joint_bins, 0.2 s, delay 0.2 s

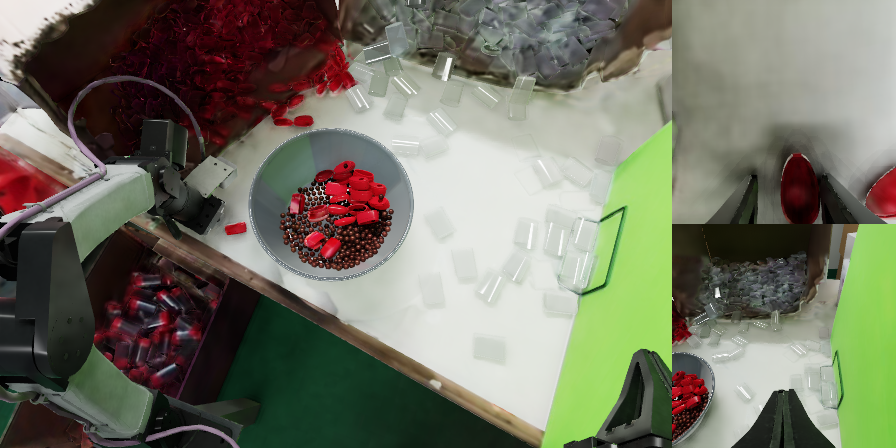R joints 17 43 74 -50 16 5, 234 -207 420, 95 0 -31, 0 -100 0, 0. L joints 18 109 62 -33 7 29, 349 321 14, 21 -6 -98, -21 -98 1, 32. Camera 153 1 752, 32 12 -94, 33 -94 -1

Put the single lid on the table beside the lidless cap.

128 128 128 128 128 128 0 128 129 129 128 128 128 91
